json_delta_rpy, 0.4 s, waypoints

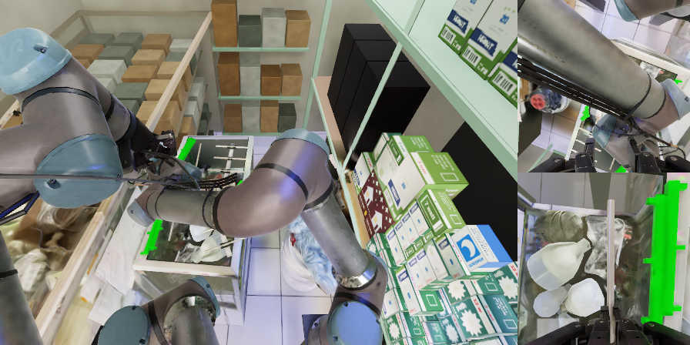R 447 275 48, 0 0 -100, 0 100 0, 6. L 279 172 483, 37 -13 -92, -24 94 -24, 36. Camera -110 -31 894, 66 -2 -75, -2 -100 1

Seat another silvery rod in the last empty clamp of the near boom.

{"right": {"position": {"x": 17.8, "y": -65.8, "z": 1.5}, "rotation": {"roll": -0.1, "pitch": 0.0, "yaw": -23.5}, "grip": 0.00}, "left": {"position": {"x": 0.0, "y": 0.0, "z": 0.1}, "grip": 0.41}}
